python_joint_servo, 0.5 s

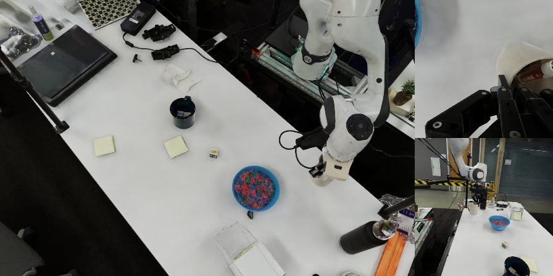R joints 3 18 31 -128 -15 142 -26, 447 309 139, -1 0 -100, -94 33 1, 6. Camera 1008 279 1188, -35 -30 -89, -66 75 0
arm.servo_j([0.049, 0.307, 0.548, -2.227, -0.255, 2.474, -0.445])
arm.gripper.move(0.006)

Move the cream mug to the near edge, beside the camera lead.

arm.servo_j([0.070, 0.347, 0.525, -2.240, -0.299, 2.528, -0.406])
arm.gripper.move(0.000)
